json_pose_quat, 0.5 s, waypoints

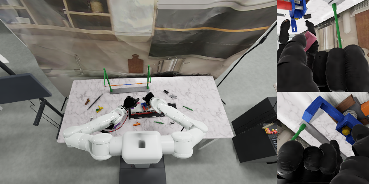R 451 -63 164, -8 18 -98, -97 -26 3, 41, tips -7 -135 202, -12 -174 192, -12 -132 120, 20 -127 119, 24 -145 107. L 412 25 233, 13 -72 -68, 90 -20 38, 12, tips -6 147 204, -2 160 189, -15 134 118, 3 130 110, 11 131 104. Camera -185 2 1382, 52 1 -85, -2 -100 -2
{"right": {"position": [0.451, -0.063, 0.164], "rotation": [0.050, -0.788, 0.607, 0.087], "gripper": 0.041, "thumb": [-0.007, -0.135, 0.202], "index": [-0.012, -0.174, 0.192], "middle": [-0.012, -0.132, 0.120], "ring": [0.020, -0.127, 0.119], "little": [0.024, -0.145, 0.107]}, "left": {"position": [0.412, 0.025, 0.233], "rotation": [0.364, 0.758, 0.517, -0.161], "gripper": 0.012, "thumb": [-0.006, 0.147, 0.204], "index": [-0.002, 0.160, 0.189], "middle": [-0.015, 0.134, 0.118], "ring": [0.003, 0.130, 0.110], "little": [0.011, 0.131, 0.104]}}

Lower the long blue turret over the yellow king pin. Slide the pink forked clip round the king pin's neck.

{"right": {"position": [0.450, -0.062, 0.164], "rotation": [0.053, -0.788, 0.606, 0.092], "gripper": 0.044}, "left": {"rotation": [0.365, 0.758, 0.516, -0.159], "gripper": 0.000, "index": [-0.002, 0.161, 0.189], "ring": [0.003, 0.130, 0.109]}}
